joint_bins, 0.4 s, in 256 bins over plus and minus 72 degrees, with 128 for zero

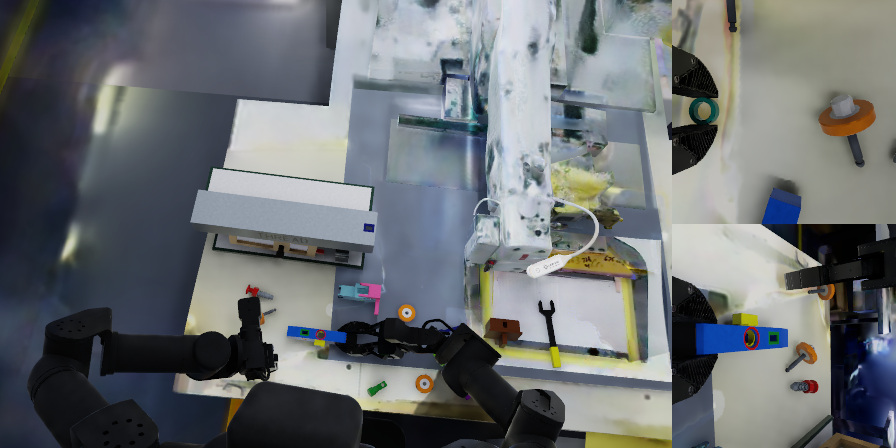R joints -26 -40 72 -66 -25 -26 39, 318 -50 26, 3 89 -46, 100 -3 0, 26. L joints -51 50 -103 -116 132 -5 67, 228 139 21, -1 1 -100, 25 -97 -1, 25. Camera 62 -41 1441, 37 2 -93, 9 -100 1

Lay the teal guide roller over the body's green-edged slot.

128 128 128 128 128 128 128 46 107 106 130 147 138 167 132 0
